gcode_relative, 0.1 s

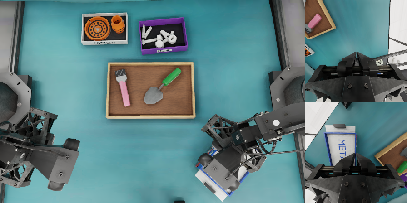R -141 -181 75, -21 16 -96, 69 72 -3, 3. L -125 246 154, 0 -1 -100, -94 33 -1, 1. Camera -128 -3 673, 20 0 -98, -2 -100 0

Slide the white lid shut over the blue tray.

T1 G91 G1 X0.4 Y-0.5 Z2.9 A0.0 B0.0 C0.0 S0.0
T2 G91 G1 X0.0 Y0.0 Z0.0 A0.0 B0.0 C0.0 S2.0
